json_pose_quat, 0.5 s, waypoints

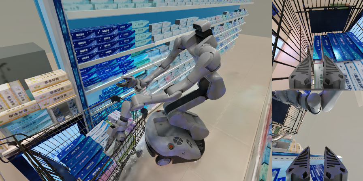R 583 75 1027, 61 63 49, -62 -1 79, 66. L 674 435 700, 42 39 -82, 68 -74 0, 57. Base. Camera 559 938 1527, -9 -82 -56, -99 11 0
{"right": {"position": [0.583, 0.075, 1.027], "rotation": [0.494, 0.081, 0.499, 0.707], "gripper": 0.066}, "left": {"position": [0.674, 0.435, 0.700], "rotation": [0.109, -0.889, -0.345, -0.281], "gripper": 0.057}, "base": [0.000, 0.000, 0.000]}

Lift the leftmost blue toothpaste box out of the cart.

{"left": {"position": [0.697, 0.461, 0.653], "rotation": [0.107, -0.889, -0.347, -0.280], "gripper": 0.058}}
